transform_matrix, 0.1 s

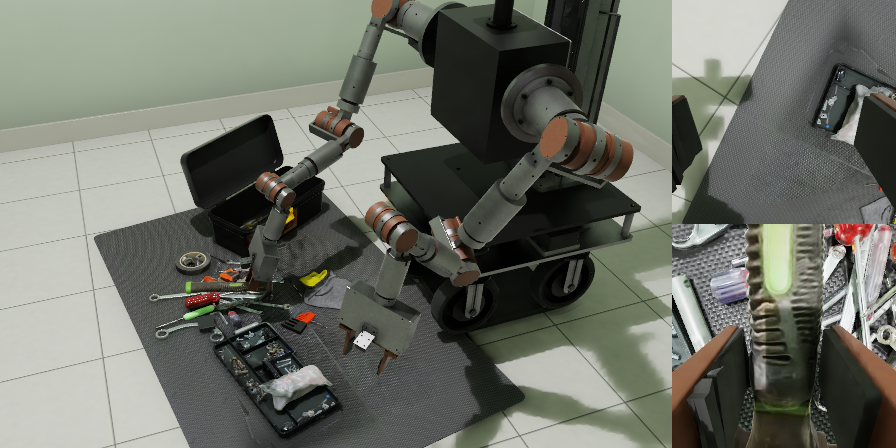R 552 -155 102, 37 -6 -93, -13 -99 1, 30. L 458 443 339, 25 0 -97, 60 -79 15, 72. Camera 871 1412 1381, -28 -78 -56, -94 34 0
right matrix: 0.920 -0.134 0.369 0.552 -0.121 -0.991 -0.058 -0.155 0.374 0.009 -0.928 0.102; gripper: 0.030
left matrix: 0.762 0.598 0.247 0.458 0.617 -0.787 -0.001 0.443 0.194 0.153 -0.969 0.339; gripper: 0.072

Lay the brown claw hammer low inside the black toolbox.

right matrix: 0.921 -0.117 0.372 0.547 -0.105 -0.993 -0.051 -0.160 0.376 0.007 -0.927 0.106; gripper: 0.000
left matrix: 0.763 0.597 0.247 0.458 0.616 -0.787 -0.001 0.443 0.194 0.153 -0.969 0.339
